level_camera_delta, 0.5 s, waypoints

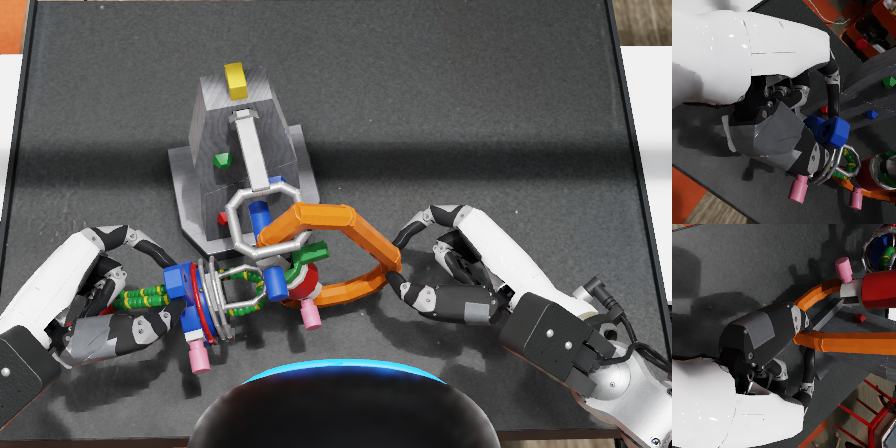R 70 748 310, -93 34 11, 10 -5 99, 17, tips 5 85 181, -5 119 178, -14 82 116, -32 84 115, -51 89 116. L -106 695 267, 91 35 23, 25 -1 -97, 25, tips -3 -77 183, -12 -121 179, -21 -81 116, -38 -83 114, -56 -87 113. Camera 861, 3 91 42, 100 -3 0

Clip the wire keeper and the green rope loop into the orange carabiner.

R500500500500500500483i500500500m500500500 L520497503500500498475t500500500i500500500
